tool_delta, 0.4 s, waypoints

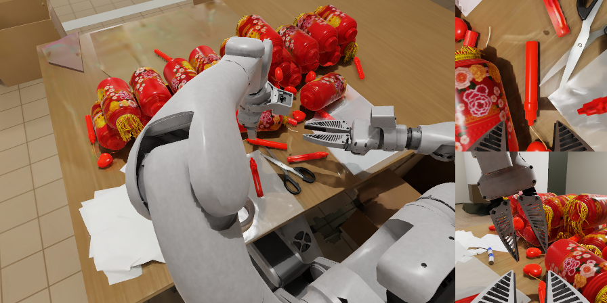R 233 607 507, -94 21 27, 27 0 96, 31. L 81 640 548, 11 96 27, -20 29 -93, 49. Camera 749, 0 81 58, 100 0 0

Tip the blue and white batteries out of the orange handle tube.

done
